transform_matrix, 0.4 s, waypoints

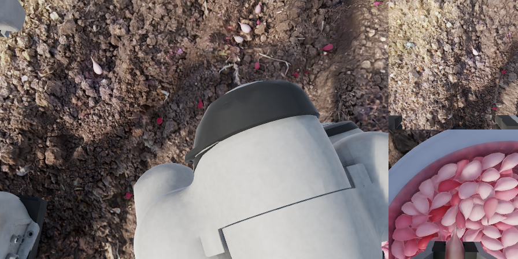R 142 -530 211, 1 -1 -100, -62 -79 0, 14. L 326 205 419, -2 0 -100, -1 -100 0, 78. Camera -9 -225 1161, 26 3 -96, 13 -99 0
right matrix: 0.785 -0.619 0.012 0.142 -0.619 -0.786 -0.011 -0.530 0.016 0.001 -1.000 0.211; gripper: 0.014
left matrix: 1.000 -0.009 -0.018 0.326 -0.009 -1.000 -0.005 0.205 -0.018 0.005 -1.000 0.419; gripper: 0.078

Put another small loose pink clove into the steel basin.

right matrix: 0.799 -0.601 -0.001 0.113 -0.601 -0.799 0.001 -0.558 -0.001 0.000 -1.000 0.178; gripper: 0.039
